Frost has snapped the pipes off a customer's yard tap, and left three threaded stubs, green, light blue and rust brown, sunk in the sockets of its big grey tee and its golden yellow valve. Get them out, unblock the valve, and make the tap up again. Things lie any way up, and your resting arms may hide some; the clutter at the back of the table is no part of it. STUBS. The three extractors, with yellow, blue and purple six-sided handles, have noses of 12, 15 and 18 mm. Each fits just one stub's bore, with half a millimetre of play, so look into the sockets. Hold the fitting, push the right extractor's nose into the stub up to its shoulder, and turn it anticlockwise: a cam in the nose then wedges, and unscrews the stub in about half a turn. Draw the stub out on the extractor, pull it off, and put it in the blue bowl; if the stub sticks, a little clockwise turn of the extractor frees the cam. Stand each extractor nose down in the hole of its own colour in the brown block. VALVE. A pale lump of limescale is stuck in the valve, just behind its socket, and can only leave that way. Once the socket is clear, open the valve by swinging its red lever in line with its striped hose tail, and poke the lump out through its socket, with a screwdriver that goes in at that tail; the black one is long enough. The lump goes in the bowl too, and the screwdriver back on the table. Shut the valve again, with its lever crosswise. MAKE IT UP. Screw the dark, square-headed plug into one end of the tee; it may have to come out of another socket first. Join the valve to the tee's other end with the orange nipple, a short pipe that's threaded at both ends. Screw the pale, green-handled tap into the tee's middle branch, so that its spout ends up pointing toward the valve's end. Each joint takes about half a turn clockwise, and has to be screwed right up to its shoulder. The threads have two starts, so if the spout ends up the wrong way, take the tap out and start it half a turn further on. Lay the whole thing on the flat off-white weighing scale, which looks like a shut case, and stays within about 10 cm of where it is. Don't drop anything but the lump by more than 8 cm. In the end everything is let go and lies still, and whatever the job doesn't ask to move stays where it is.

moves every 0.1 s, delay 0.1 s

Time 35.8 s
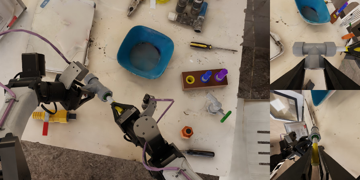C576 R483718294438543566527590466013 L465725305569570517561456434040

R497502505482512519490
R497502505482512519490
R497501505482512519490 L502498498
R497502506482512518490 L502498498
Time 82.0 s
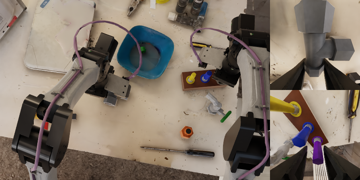C576 R568731318500600495545504589041 L472742313499600499474499403040

R501497507506501499500
R501496506505501499500
R501492506505501499500
R501491505505501499500
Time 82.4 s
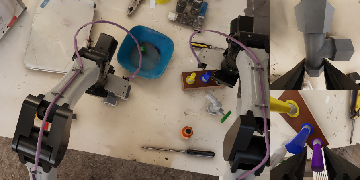C576 R568733319500600496545503589041 L472742313499600499474499403040

R502491504504501499500
R501491504504501499500
R501491504504501499500
R501491503504501499500
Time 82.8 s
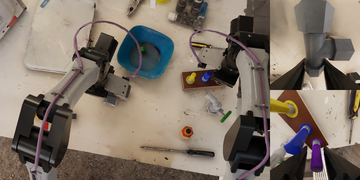C576 R569733319500600497545502589041 L472742313499600499474499403040

R501492503503501499500
R501495502
hold
hold
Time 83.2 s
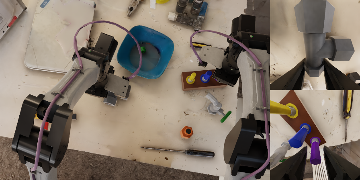C576 R569730320501600500546499589042 L472742313499600499474499403040

hold
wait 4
R501501500500500500460
R501501500500500500460
R500501500500500500482
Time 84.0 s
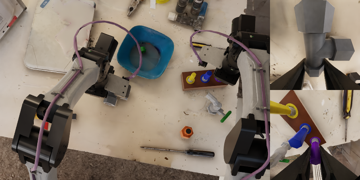C576 R569730320501600500546499589019 L472742313499600499474499403040

R500501500500500500483
R500501500500500500483
R500501500500500500483
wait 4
R500497500 L500489500
R500493500 L500479500
R500487500 L500469499499499500490
R500482499 L501459501500498498490
R500476499 L501463499499494493490
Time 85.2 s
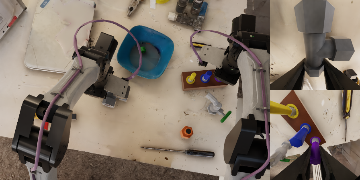C576 R569729320501600500546499589019 L472740312497600496474496404040

R500472499 L500470494497490489490
R500467503502500500490 L500479488494485484490
R500465506502500500490 L502486485493482481490
R497474518505501499490 L506490482492480479490
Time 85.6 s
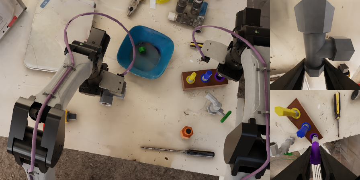C576 R569720322501600504546496589019 L469737311503600491483492402040

R494486527506503498490 L509491482491480477490
R494503518502503499490 L513487490496485481490
R480508512501507499490 L514484494497486481490
R468504507503510499490 L515483495498486481490
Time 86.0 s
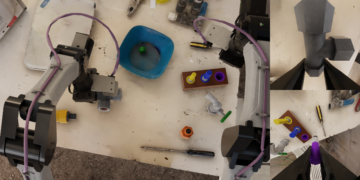C576 R569713331504599515548485586019 L466739305518597481498481402040

R469499508504510499490 L514482497499487483490
R464493507507512499490 L513483496498486483490
R464482507511515499490 L514482497498486482490
R465479505513518499490 L514481496497486481490
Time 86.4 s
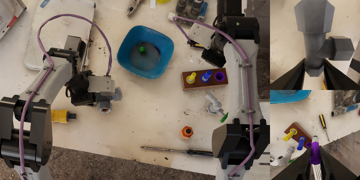C576 R558716332506599514555485582019 L467740302530593479508475403040

R461474505516518500490 L513480496497485480490
R459473505517519501490 L514479497497484480490
R463475505517518502490 L514478497497485480490
R463476503517519503490 L514477498497485480490
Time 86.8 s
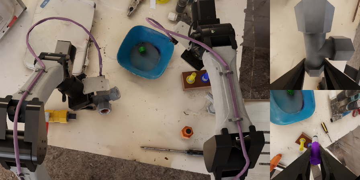C576 R544712331509597522565477572019 L466740299543588477518467407040

R464477500518520504490 L514476499497484479490
R471479501516517504490 L514476500499486481490
R469477500517517506490 L514475502500488482490
R468476499518518508490 L514475504501489483490
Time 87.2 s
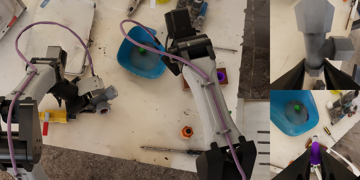C576 R532709328511594531576471559019 L466739297555581478526459413040

R472478497517517507490 L514476504501490485490
R467477495518517509490 L513477504502493487490
R465475494519518511490 L513478505503495489490
R472478496517516510490 L512478506503496490490
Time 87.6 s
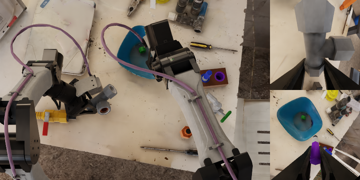C576 R522706324511591540584470545019 L467738296561577480529455416040

R471477493518517512490 L511479506503496491490
R470476491519518514490 L511479505504497491490
R468477485520519516490 L510481505503497492490
R464474483521519519490 L508487503502498493490
